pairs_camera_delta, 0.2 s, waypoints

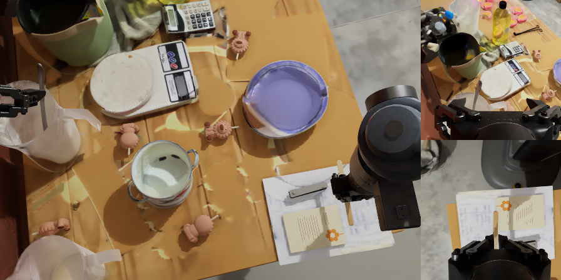R 242 104 774, 8 35 93, -99 11 4, 8. L -279 -78 622, 24 -23 94, 95 24 -19, 103. Camera 855, -9 -34 -94

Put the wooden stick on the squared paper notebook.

R: position x=+26 y=+23 z=+25 rotation rx=-0.6 ry=-0.4 rz=-1.0 grip=-8
